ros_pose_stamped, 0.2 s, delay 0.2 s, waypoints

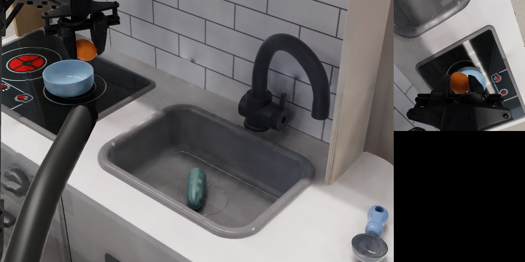R 334 267 143, 0 2 -100, -89 46 0, 29. Camera -147 -350 548, 62 54 -58, 66 -75 0
pose: {position: {x: 0.3337, y: 0.2668, z: 0.1429}, orientation: {x: -0.518, y: 0.855, z: 0.006, w: 0.006}}
gripper: {position: 0.0287}

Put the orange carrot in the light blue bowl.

pose: {position: {x: 0.3273, y: 0.3038, z: 0.1031}, orientation: {x: -0.531, y: 0.848, z: 0.001, w: -0.003}}
gripper: {position: 0.0152}
